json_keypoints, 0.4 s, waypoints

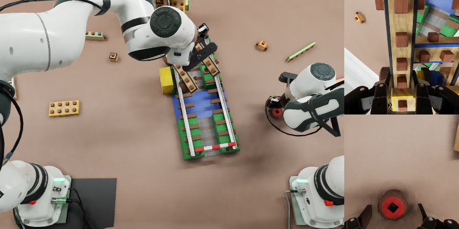R 299 -425 27, 2 -1 -100, -26 -97 1, 76. L 465 -54 278, 46 -27 -85, -41 78 -47, 32. Camera -93 19 1035, 35 1 -94, 0 -100 -1
{"right": {"points": [296.6, -423.0, 146.5, 311.7, -378.5, 26.2, 286.6, -471.0, 27.0]}, "left": {"points": [410.2, -21.7, 379.6, 454.7, -33.4, 265.8, 476.1, -73.7, 290.0]}}

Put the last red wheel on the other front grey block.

{"right": {"points": [301.4, -421.6, 134.3, 316.1, -376.1, 14.3, 289.6, -468.3, 14.4]}, "left": {"points": [410.4, -21.8, 379.7, 461.2, -45.5, 273.1, 469.7, -61.5, 282.7]}}
